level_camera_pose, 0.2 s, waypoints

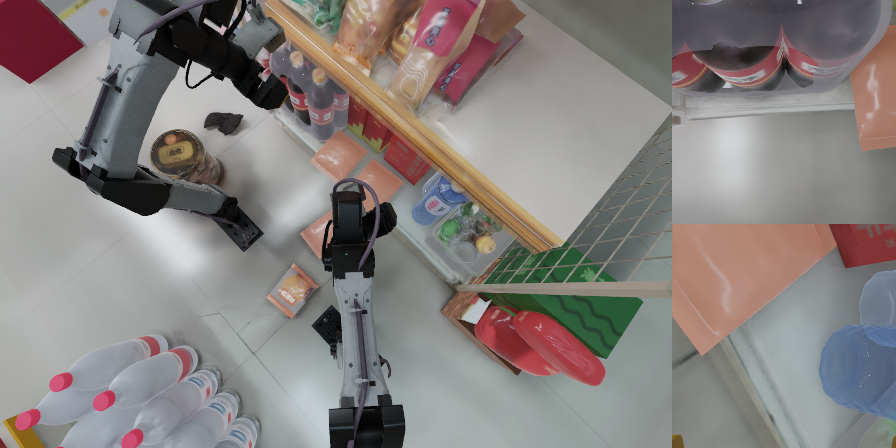R 99 670 168, 43 74 51, 77 -60 21, 62. L -147 504 421, 36 87 35, 69 1 -73, 94. Camera 939, 1 98 22, 100 -1 0
R525667292543574551577440521062 L463626355536587535569501427094

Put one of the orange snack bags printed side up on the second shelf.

R518676298551565557552425540062
